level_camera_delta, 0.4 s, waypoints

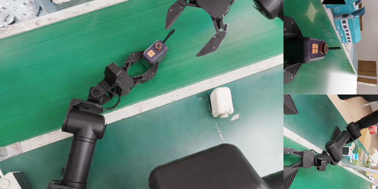R 101 708 305, -58 58 -57, -72 -2 70, 108. L 30 930 351, 69 30 66, 69 0 -72, 54. Camera 973, 0 97 23, 100 0 0

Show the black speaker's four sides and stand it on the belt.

R500500500500500500500 L501511500500500500458
